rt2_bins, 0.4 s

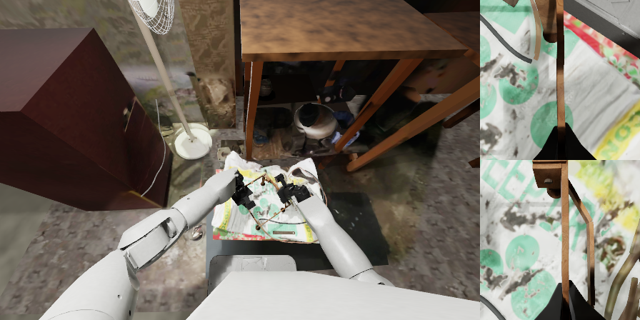R 488 -154 163, 39 25 -88, 54 -84 0, 4. L 414 41 160, -40 -24 -88, -54 84 2, 4. Base. Camera 161 62 1072, 51 1 -86, 0 -100 -1

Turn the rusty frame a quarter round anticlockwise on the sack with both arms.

0 143 142 127 127 129 181 255 106 122 127 129 129 179 255 128 128 128
